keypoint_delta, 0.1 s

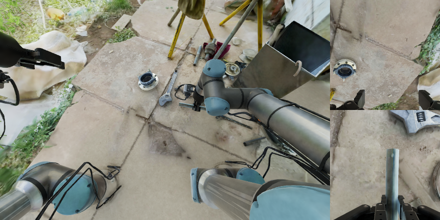R 185 665 327, 0 100 0, 18 0 98, 22. L -359 328 298, 0 89 45, -100 0 -1, 88. Camera 736, 2 91 41, 100 -2 0

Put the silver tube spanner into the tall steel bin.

R555403504509501520493501478
